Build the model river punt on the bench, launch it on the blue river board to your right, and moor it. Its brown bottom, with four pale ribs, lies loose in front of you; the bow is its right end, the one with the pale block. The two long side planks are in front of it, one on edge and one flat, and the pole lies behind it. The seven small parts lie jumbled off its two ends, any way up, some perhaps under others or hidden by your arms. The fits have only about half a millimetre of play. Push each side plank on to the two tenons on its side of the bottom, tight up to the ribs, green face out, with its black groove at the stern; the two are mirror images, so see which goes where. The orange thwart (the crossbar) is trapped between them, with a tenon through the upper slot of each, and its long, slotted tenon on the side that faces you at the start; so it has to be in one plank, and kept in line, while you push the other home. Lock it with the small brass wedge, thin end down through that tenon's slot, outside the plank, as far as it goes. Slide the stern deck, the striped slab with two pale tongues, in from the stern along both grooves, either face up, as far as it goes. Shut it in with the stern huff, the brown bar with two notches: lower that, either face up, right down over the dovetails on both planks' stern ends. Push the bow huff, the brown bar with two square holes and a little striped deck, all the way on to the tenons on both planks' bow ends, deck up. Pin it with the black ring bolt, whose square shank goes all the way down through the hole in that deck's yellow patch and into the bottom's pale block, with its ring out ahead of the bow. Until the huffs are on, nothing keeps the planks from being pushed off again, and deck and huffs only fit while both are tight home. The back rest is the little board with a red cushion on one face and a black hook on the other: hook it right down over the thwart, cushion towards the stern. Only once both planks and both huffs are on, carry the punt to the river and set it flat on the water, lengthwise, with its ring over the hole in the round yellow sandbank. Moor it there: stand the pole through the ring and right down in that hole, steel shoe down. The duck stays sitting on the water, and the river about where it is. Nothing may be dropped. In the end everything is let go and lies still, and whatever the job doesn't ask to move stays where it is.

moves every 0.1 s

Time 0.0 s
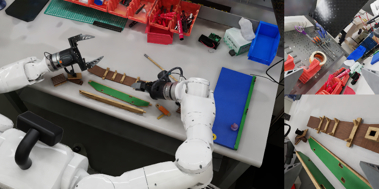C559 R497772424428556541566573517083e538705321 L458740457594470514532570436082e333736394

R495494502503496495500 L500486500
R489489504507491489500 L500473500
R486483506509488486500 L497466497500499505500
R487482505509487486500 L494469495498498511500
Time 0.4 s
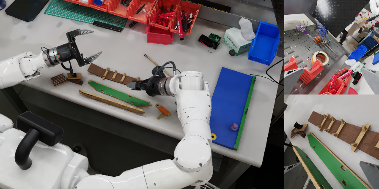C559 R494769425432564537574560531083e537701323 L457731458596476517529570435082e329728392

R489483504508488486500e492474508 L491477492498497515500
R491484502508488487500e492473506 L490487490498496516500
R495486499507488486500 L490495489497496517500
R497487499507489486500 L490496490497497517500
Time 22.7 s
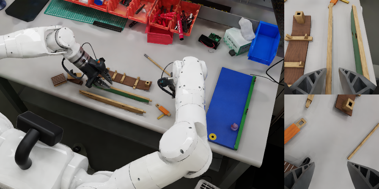C559 R536766423492593536494464593046e528675321 L465775430559578478465499406017e353697412

L471487486498500495500
L482492490498500497500
L486499492499501497504
L485504492499500497500
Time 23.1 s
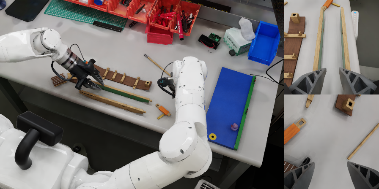C559 R536766423492593536494464593046e528675321 L458773426563574476465500406019e343699407

L484506492
L488505493499500498500
L490503495
L492503495
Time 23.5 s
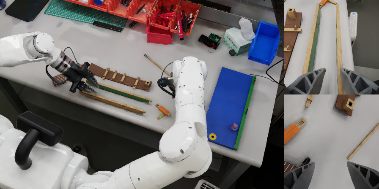C559 R536766423492593536494464593046e528675321 L453775424565572476466499406020e337702403

L493502495499500499500
L494502496
L493503496500500499500
L493503495500501498500
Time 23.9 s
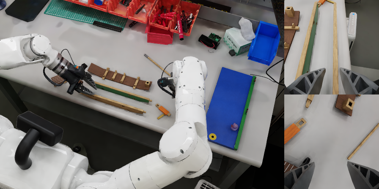C559 R536766423492593536494464593046e528675321 L450775423566571476466500406020e335703401

L496502497
L498501498
hold
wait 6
L505505498
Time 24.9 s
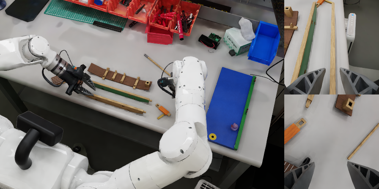C559 R536766423492593536494464593046e528675321 L449776422566571475465500406020e334704401

L510510496
L510510495
L507509496
L507507497
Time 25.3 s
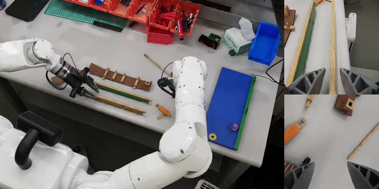C559 R536766423492593536494464593046e528675321 L453779421566571475465500406020e336704403

L506507497
L506506498
L505506498
L505505499
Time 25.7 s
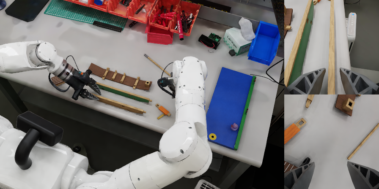C559 R536766423492593536494464593046e528675321 L455782420566571475465500406020e338704404

L504505499
L503503500
L501502501
hold
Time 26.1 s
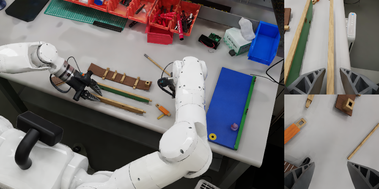C559 R536766423492593536494464593046e528675321 L456783419566571475465500406020e339704405

hold
L501501502500499500480
L501501502500499500480
L500500501499500501491
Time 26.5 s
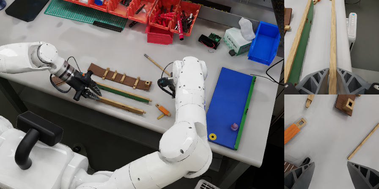C559 R536766423492593536494464593046e528675321 L456783420566570475465500406009e339704405

L500500500499500501492
L500500500500500500492
hold
hold
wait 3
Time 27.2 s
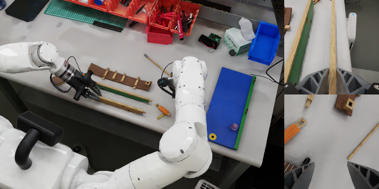C559 R536766423492593536494464593046e528675321 L456783420566571475465499406009e339704405

R497503497495506501486 L500493500
R494506494490512502486 L500486500
R491508494489513502491 L502475506
R491508494489513501500 L505469511
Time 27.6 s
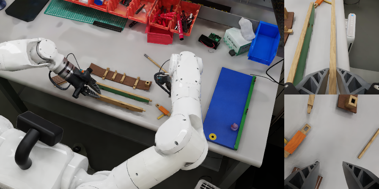C559 R534768421495596527509474596032e526675325 L456778420566571474465499406009e339703404

R492507494490512500500 L508470522
R493505496492510500500 L509474528
R494505496493509500500 L509477532
R494505496493509499500 L510483534
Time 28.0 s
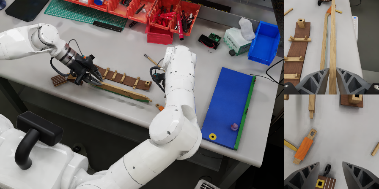C559 R532771418498599515525486596032e522674332 L459769430566571474465499406009e343699407

R493505496493509499500 L511489536
R493505496493509499500 L511493537
R496504498496505500500 L507495523
R496504498496505499500 L507498523
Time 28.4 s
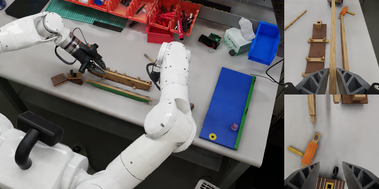C559 R530773416500600506537494593032e519675337 L462766443566571475465499406009e353698412

R496504495494508499500 L509501528
R494505495493509498500 L511502537
R497504498496506499500 L507500524e519508508
R496504497496506499500 L507506522e518511507
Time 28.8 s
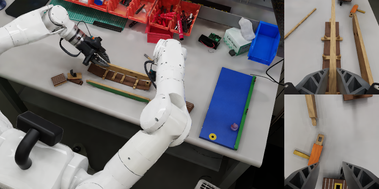C559 R529774415502600499547500588032e516676342 L465768454566571475465499406009e363700416

R496505495494509498500 L509512525
R494506495493509498500 L509516529
R494507494492511497500 L507519523
R493508493490513495500 L505523517
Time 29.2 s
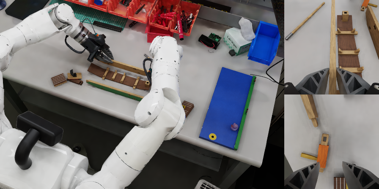C559 R527776412504599488561507579032e512677347 L468776463566571475465500406009e372705419

R491508493490513494500 L502522507
R491509494490513494500 L501517501
R496503499501508499500 L501512499
R499497505512502503500e513481477 L500510499
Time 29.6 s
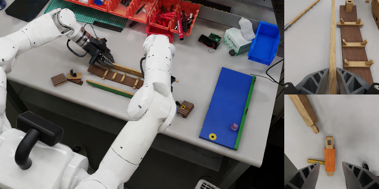C559 R524778411506598483572507569032e509679351 L468782464566571475465499406009e375709420

R502490505517500505500e522475463 L500504500
R504488504517500504500 L500502500
R501489504517500505500
R500489505517500505500
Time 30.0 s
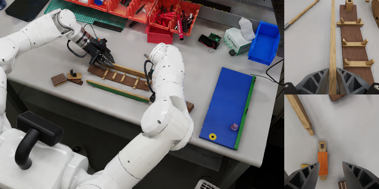C559 R525775413502600504572496570032e517673337 L469783464566570475465499406009e375709420

R500490504516500505500
R500491504514500505500
R500493503511500504500
R500493504511500504500
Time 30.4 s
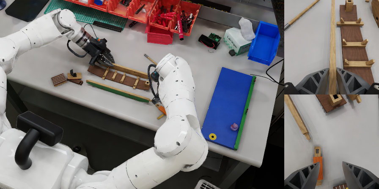C559 R526772415495597525572486568032e526673323 L469783464566570475465500406009e375709420

R500493505513500504500
R501494503511500503500
R500496501505500502500
R500498501
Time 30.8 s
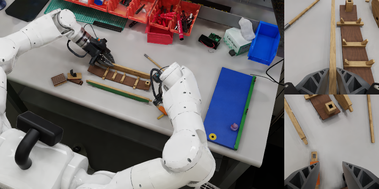C559 R526771416492593536573481566032e530675315 L469783464566570475465500406009e375709420

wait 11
L500500499
L500499499
L499499498
L499500498
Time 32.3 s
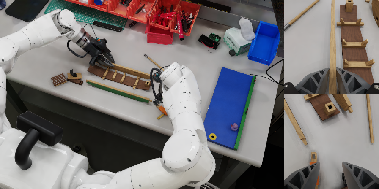C559 R526770416492593536573481566032e530675315 L469783464567570475465500406009e374709420

L499500497
L499500497
L499500497
L499499497
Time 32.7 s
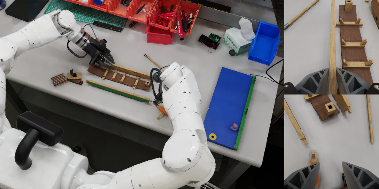C559 R526770416492593536572481566032e530675315 L469783463567570475465500406009e374709419

L499500497
L499500497
L498500497
L498500497
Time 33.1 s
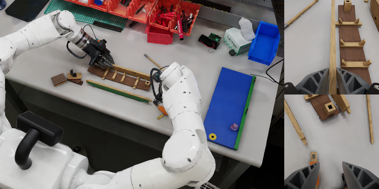C559 R526770416492593536572481566032e530675315 L468783463567570475465500406009e373708419

L498500496
L498500495
L498500494
L498500493
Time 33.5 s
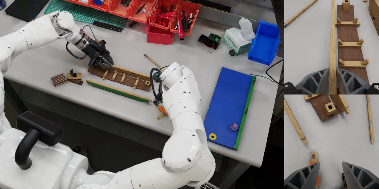C559 R526770416492593536572481566032e530675315 L468783462567570476466500406009e371708419

L498500494
L498500494
L498500496
L498500497
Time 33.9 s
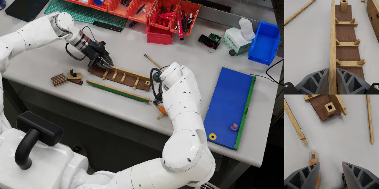C559 R526770416492593536572481566032e530675316 L467783460567570475466500406009e370707419

L499500498
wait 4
R499503497493500498500
R499507495487500496500
R498508496484500495500
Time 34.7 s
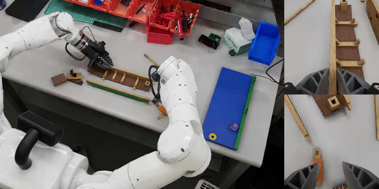C559 R525772414495597524572487568032e526673323 L467783460566570475465500406009e370707419

R499509495483500495500
R500509495483500495500
R500510495483500495500
R500509496485500495500
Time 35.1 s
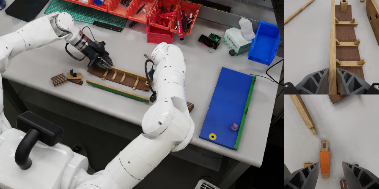C559 R525775412500600501572499569032e517673338 L467783460566570475465500406009e370707419

R499509496486500495500
R500507497489500496500
R500507497489500496500
R501507496488500496500
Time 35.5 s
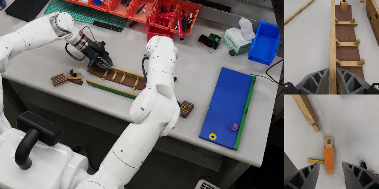C559 R524777410504599486572506569032e510676348 L467783460566570475465499406009e370707419

R500507497489500496500
R500505499494500498500e484507515
R500502501e492501506
R502500500
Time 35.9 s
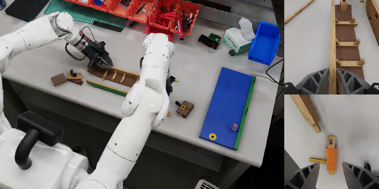C559 R524778410507597477572511568032e504680355 L467783460566571475465499406009e370707419

hold
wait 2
R502508497501500499500
R502514496
R499512495500500499500
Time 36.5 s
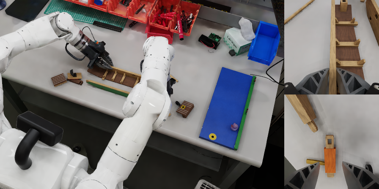C559 R525782409509597478572509568032e505680355 L467783460566571475465499406009e370707419

R499510497
R499510498
R500509498
R500508498e497500502
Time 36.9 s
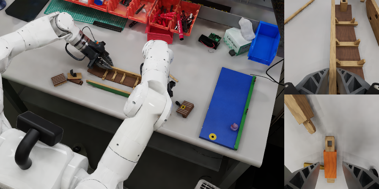C559 R525785408509597478572509568032e505681355 L467783460566571475465499406009e370707419

R499507498e496499502
R501505498
R500505499
R500504500
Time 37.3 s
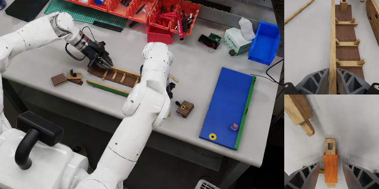C559 R525788407510597477572509569032e504681355 L467783460566571475465499406009e370707419

R500503499
hold
hold
R500500500500500500469
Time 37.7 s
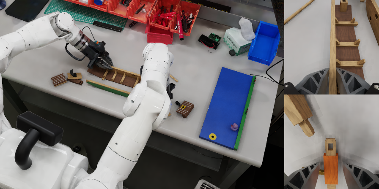C559 R525788407510597477572509569025e505681355 L467783460566571475465499406009e370707419

R500500500500500500469
R500500500500500500482
R500500500500500500483
R500500500500500500483
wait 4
R500493500
R500486500
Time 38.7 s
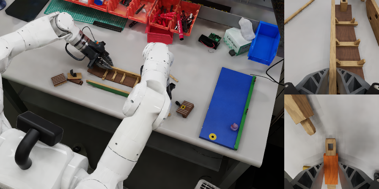C559 R525787407509597477572509568018e505681355 L467783460566571475465499406009e370707419

R500476501501496501490
R500471501501491502490
R498476504502487503490
R496484506502483503490
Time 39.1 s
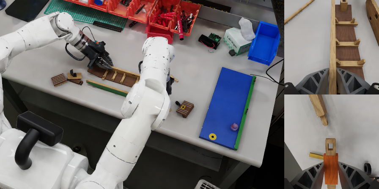C559 R525778408509597480564510576018e504675352 L467783460566571475465499406009e370707419

R491491507501482503490
R489493509501482504490
R487495511501481504490
R487496511502481503490e492494501
